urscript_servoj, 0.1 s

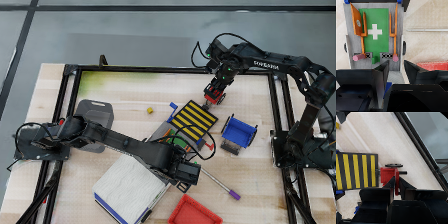R joints -39 104 74 -50 -1 -3, 237 -178 96, 10 15 -98, 79 -61 -1, 7. L joints -14 134 121 -73 -8 -69, -109 4 108, 13 -11 -99, -60 -80 1, 31. Camera -309 -5 1013, 42 2 -91, 3 -100 -1
servoj([-0.6769, 1.8123, 1.2891, -0.8690, -0.0175, -0.0517]) # right
rq_move(233) # right
servoj([-0.2445, 2.3381, 2.1045, -1.2788, -0.1483, -1.2026]) # left
rq_move(155) # left

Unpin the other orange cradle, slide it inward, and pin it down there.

rq_move(255) # right
servoj([-0.2465, 2.3395, 2.1088, -1.2893, -0.1522, -1.2001]) # left
rq_move(152) # left
